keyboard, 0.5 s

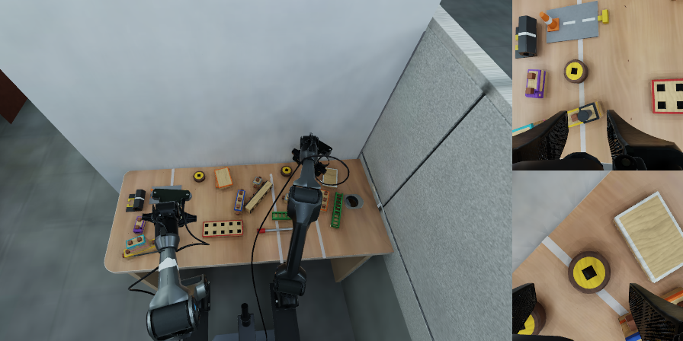R 233 960 662, 17 97 19, 74 0 -68, 87. L -285 857 374, -22 92 31, 98 21 6, 37. Camera 1026, 0 83 56, 100 0 0

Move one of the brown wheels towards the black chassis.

L> d1 f4 w2 i2 q9 l5
